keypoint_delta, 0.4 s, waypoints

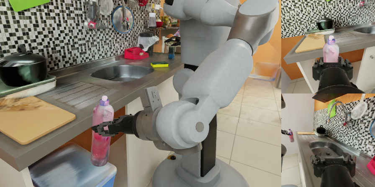R 195 143 1338, -90 22 -38, -42 -16 90, 88. L -125 303 498, -72 36 59, 66 11 74, 56. Camera 304, 0 37 93, 100 0 0

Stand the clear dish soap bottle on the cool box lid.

R568497580488499509502506525 L462659536444478448508492500
